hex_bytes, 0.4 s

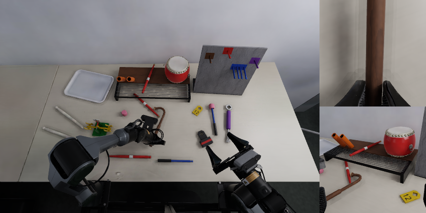R 210 620 162, -49 17 85, 87 5 49, 95. L -52 820 235, 25 96 15, 91 -18 -37, 14. Camera 850, -2 89 45, 100 2 0

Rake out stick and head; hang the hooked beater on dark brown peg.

B18AFD8AD4A4873839000A629836FC73BA60926FFF
